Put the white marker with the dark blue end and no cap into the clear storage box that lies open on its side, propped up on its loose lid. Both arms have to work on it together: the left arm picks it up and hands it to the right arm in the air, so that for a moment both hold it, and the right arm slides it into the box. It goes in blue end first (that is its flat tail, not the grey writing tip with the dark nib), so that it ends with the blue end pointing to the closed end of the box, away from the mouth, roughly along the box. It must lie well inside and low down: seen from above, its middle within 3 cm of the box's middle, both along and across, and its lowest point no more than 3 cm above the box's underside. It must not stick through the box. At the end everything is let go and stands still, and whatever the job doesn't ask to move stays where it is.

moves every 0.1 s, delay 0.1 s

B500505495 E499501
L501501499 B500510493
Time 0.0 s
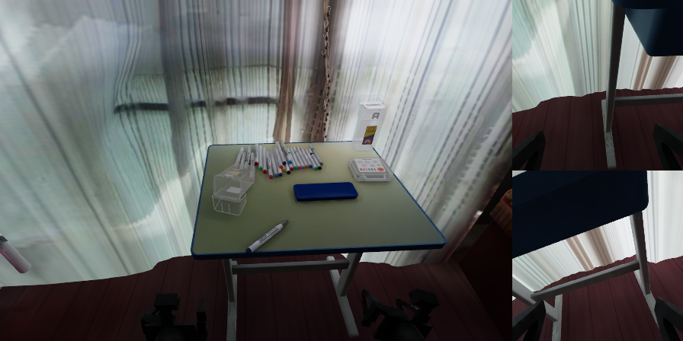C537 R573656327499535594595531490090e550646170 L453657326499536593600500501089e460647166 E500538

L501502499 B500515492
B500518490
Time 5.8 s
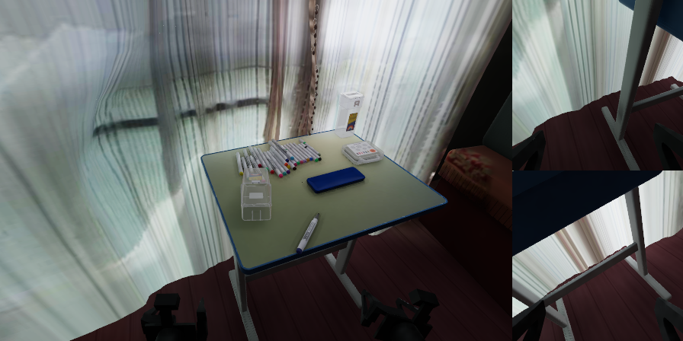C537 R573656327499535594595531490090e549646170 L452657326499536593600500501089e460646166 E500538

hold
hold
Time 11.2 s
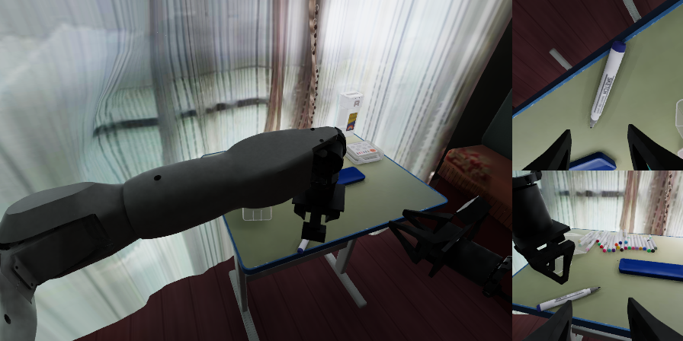C536 R567594337444509582583500556045e618642199 L535615354510598518409502542047e426574311 E500538

L499508507502511501500
L499504504
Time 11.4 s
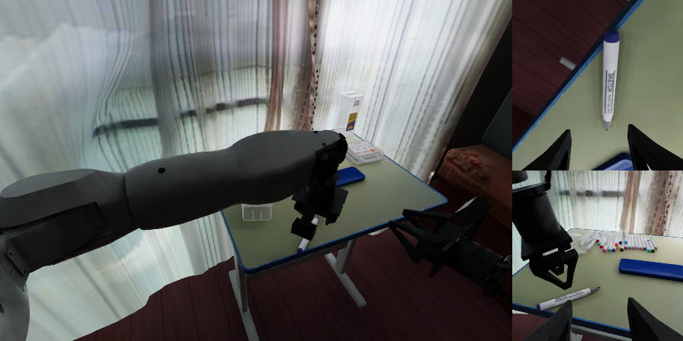C536 R567594337444509582583500556045e618642199 L535616356511598519414500551047e426571312 E500538

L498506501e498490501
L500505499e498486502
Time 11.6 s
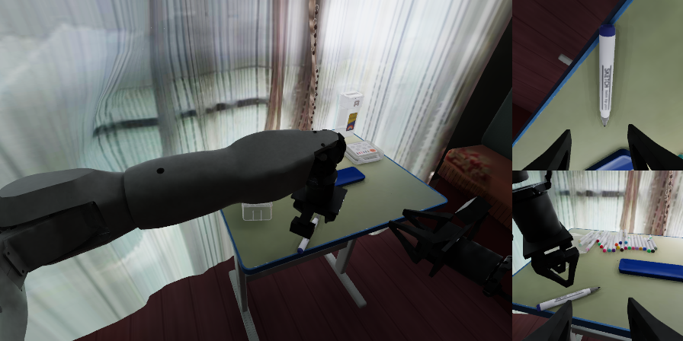C536 R567594337444509582583500556045e618642199 L535618355512598518414501552047e426570312 E500538

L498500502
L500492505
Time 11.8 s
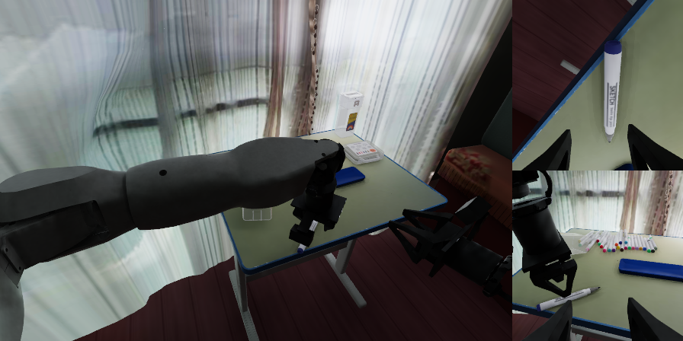C536 R567594337444509582583500556045e618642199 L535619355511598518414500552047e425569312 E500538

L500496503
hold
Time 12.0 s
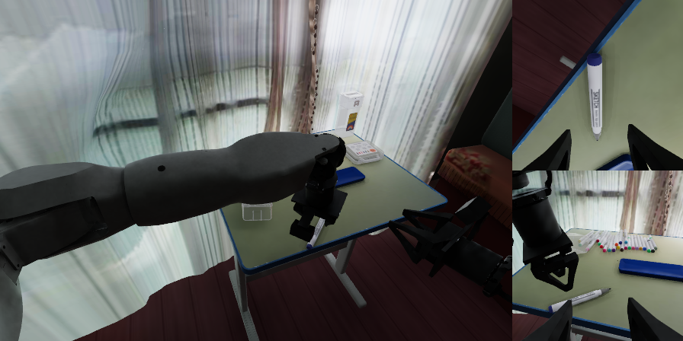C536 R567594337444509582583500556045e618642199 L535618356511598519414500552047e425568312 E500538

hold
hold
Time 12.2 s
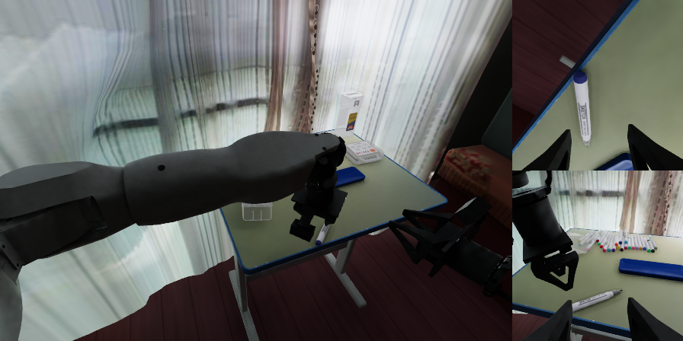C536 R567595337444509582583500556045e618642199 L535618356511598519414500551047e425568312 E500538

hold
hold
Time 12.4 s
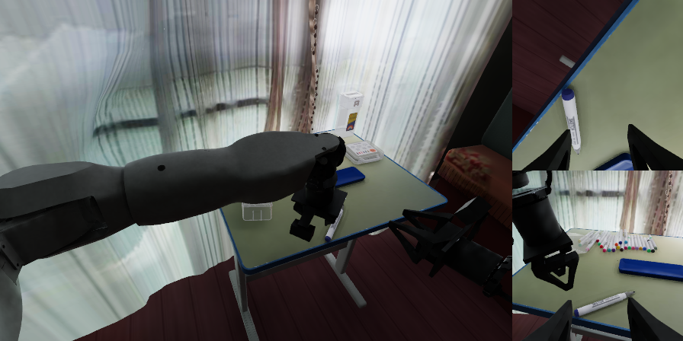C536 R567595337444509582583500556045e618642199 L535618356511598519414500551047e425568312 E500538

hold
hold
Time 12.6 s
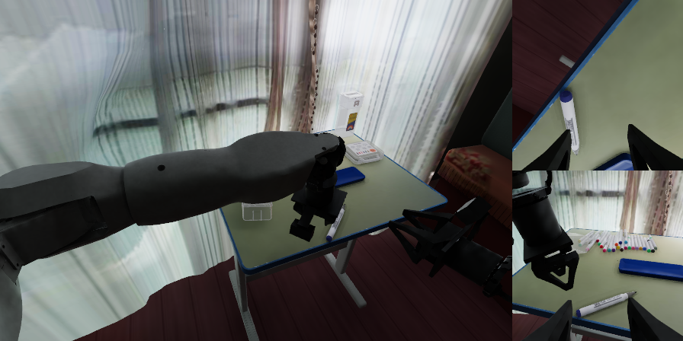C536 R567595337444509582583500556045e618642199 L535618356511598519414500551047e425568312 E500538

L503501502
L506501503
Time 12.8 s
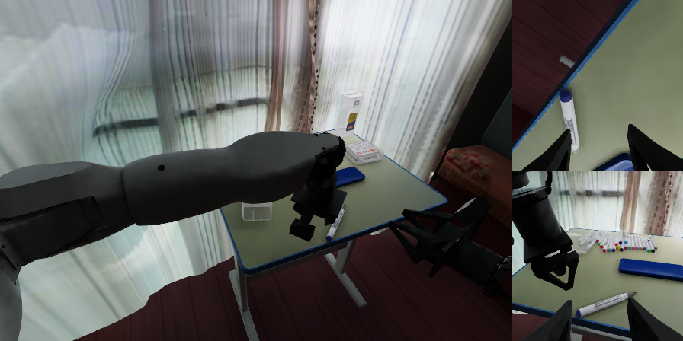C536 R567595337444509582583500556045e618642199 L535618356511598519414500551047e426568312 E500538

L514504507
L523506508501501499500e520494507
